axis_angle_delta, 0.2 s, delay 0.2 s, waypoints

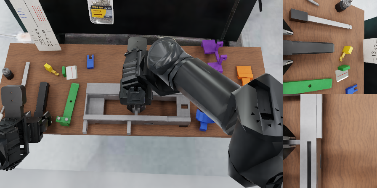R 480 6 129, 0 1 -100, 3 -100 -1, 8. L 441 284 111, 64 3 -77, 4 -100 0, 45. Camera 144 -27 936, 42 2 -91, 5 -100 0

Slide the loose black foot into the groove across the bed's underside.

right position: 0.1 0.0 -0.1; rotation: -0.32 0.95 0.01 0.7; gripper: 0.0
left position: 0.3 -0.1 -0.2; rotation: -0.06 -0.96 -0.27 0.5; gripper: 0.0
